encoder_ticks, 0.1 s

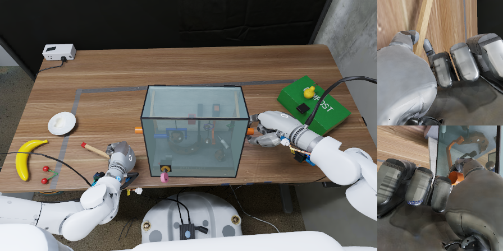R joints -113 -61 36 -149 -6 -16 16, 371 -169 217, 8 41 -91, -100 8 -5, 0, tips -53 -160 223, -54 -164 223, -28 -145 132, -7 -147 129, 13 -153 122. L joints -25 71 154 -132 108 49 -51, 396 287 47, 44 74 -51, 87 -48 6, 9, tips -62 157 214, -63 176 216, -33 152 123, -12 153 120, 8 160 113. Camera 33 31 868, 51 -3 -86, -7 -100 0
760,1354,2453,356,1981,1866,2231,0,-53,-160,223,-54,-164,223,-28,-145,132,-7,-147,129,13,-153,122,1762,2852,3801,547,3273,2608,1466,9,-62,157,214,-63,176,216,-33,152,123,-12,153,120,8,160,113

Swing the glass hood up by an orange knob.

754,1367,2473,336,1978,1867,2238,0,-53,-160,223,-54,-164,223,-28,-145,132,-7,-147,129,13,-153,122,1762,2852,3801,547,3273,2608,1466,0,-62,157,214,-63,176,216,-33,152,123,-12,153,120,8,160,113
